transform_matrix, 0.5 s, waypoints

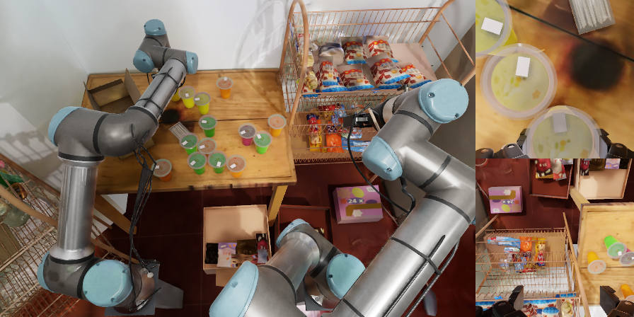R 371 -385 408, 47 1 -88, -1 100 1, 88. L 830 252 76, 0 0 -100, -42 91 0, 75. Camera -91 -28 1066, 48 -1 -88, -2 -100 0
right matrix: -0.882 -0.009 0.471 0.371 -0.003 1.000 0.014 -0.385 -0.471 0.011 -0.882 0.408; gripper: 0.088
left matrix: -0.906 -0.423 -0.003 0.830 -0.423 0.906 -0.003 0.252 0.003 -0.001 -1.000 0.076; gripper: 0.075

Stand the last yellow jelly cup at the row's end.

left matrix: -0.906 -0.423 -0.003 0.829 -0.423 0.906 -0.002 0.252 0.004 -0.001 -1.000 0.071; gripper: 0.088
